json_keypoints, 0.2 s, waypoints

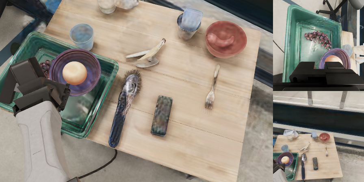R 337 283 98, 41 36 -84, 91 -7 42, 4. Camera 148 1 756, 37 12 -92, 31 -95 0
{"arm": {"points": [288.2, 239.2, 198.6, 326.8, 283.6, 93.4, 348.1, 282.0, 103.2]}}

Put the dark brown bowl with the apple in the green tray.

{"arm": {"points": [291.9, 247.4, 177.4, 328.0, 290.1, 70.8, 346.4, 289.6, 78.7]}}
